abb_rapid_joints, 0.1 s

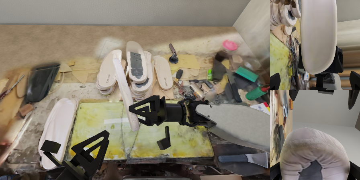R joints -32 -36 75 100 62 24 -19, 392 157 224, 0 100 5, -11 -5 99, 79. L joints -50 13 16 -129 93 37 11, 312 231 230, 82 -57 -10, 0 -18 98, 89. Camera 250 156 585, 52 -2 -85, -1 -100 1
T_ROB_R: MoveAbsJ [-32.1,-36.0,74.7,100.3,61.7,24.0,-19.1], vmax, fine, tool0;
T_ROB_R: g_MoveTo 78.7;
T_ROB_L: MoveAbsJ [-49.8,13.0,15.6,-129.5,92.6,36.6,11.3], vmax, fine, tool0;
T_ROB_L: g_MoveTo 88.6;

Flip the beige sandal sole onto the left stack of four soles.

T_ROB_R: MoveAbsJ [-29.6,-30.7,74.1,94.9,60.1,23.7,-25.3], vmax, fine, tool0;
T_ROB_R: g_MoveTo 37.9;
T_ROB_L: g_MoveTo 89.7;
